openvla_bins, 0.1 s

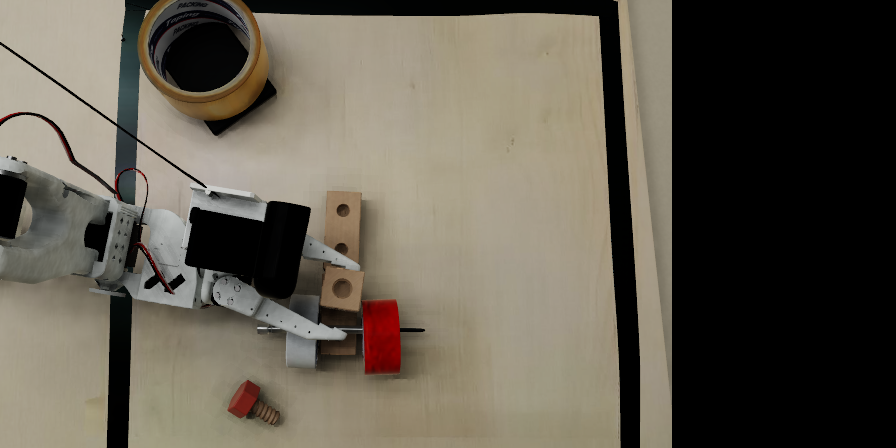R 1 44 478, 99 16 -3, 16 -98 13, 38. Camera 549, -1 -14 -99

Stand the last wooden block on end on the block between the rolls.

128 129 128 128 128 127 85
